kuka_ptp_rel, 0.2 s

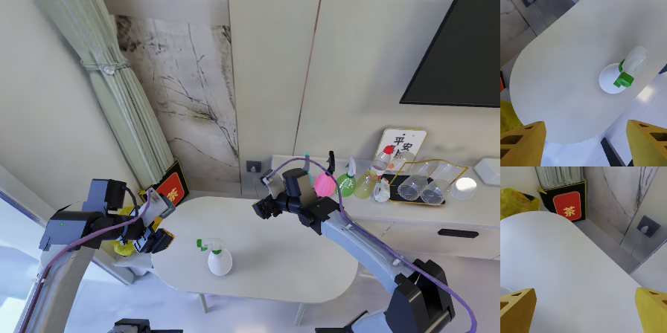R joints 30 88 71 -21 -12 -8, 374 -58 232, 58 57 -59, 69 -72 -1, 76. L joints -2 67 82 -78 26 41, 236 227 288, 39 -46 -80, -76 -65 0, 61. Camera -65 -14 867, 67 0 -74, -1 -100 -1

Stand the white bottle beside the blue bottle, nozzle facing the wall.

R: PTP_REL {A1 5.48, A2 -0.89, A3 -0.71, A4 0.30, A5 -4.15, A6 -2.40}
R: GRIP(75.8)
L: PTP_REL {A1 0.18, A2 -0.08, A3 -0.12, A4 0.11, A5 0.19, A6 0.44}
L: GRIP(62.0)
